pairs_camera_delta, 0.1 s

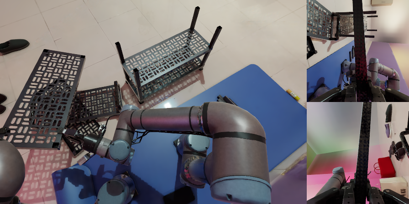R -392 127 663, -93 -36 -5, -23 49 84, 23. L -584 118 612, 95 -6 29, 22 -49 -84, 23. Camera 1003, 0 -40 -92

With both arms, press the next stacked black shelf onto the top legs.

R: position x=+0 y=-1 z=+0 rotation rx=+0.1 ry=+0.2 rz=+0.1 grip=-23 | L: position x=+0 y=+0 z=-1 rotation rx=-0.1 ry=+0.0 rz=+0.0 grip=-23
